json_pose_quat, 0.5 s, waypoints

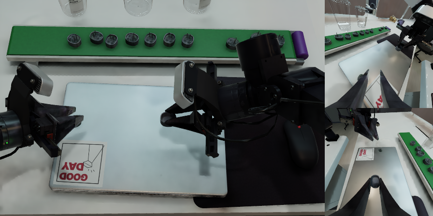R 322 -59 108, 6 83 -55, 100 -9 -2, 23. L 325 114 106, 47 -78 -42, -73 -61 32, 27. Camera -2 -4 724, 48 -5 -87, -2 -100 5
{"right": {"position": [0.322, -0.059, 0.108], "rotation": [0.325, -0.652, -0.592, -0.344], "gripper": 0.023}, "left": {"position": [0.325, 0.114, 0.106], "rotation": [0.344, 0.796, -0.277, 0.414], "gripper": 0.027}}

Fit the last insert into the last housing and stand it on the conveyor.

{"right": {"gripper": 0.000}, "left": {"position": [0.337, 0.150, 0.068], "rotation": [0.267, 0.735, -0.444, 0.438], "gripper": 0.023}}
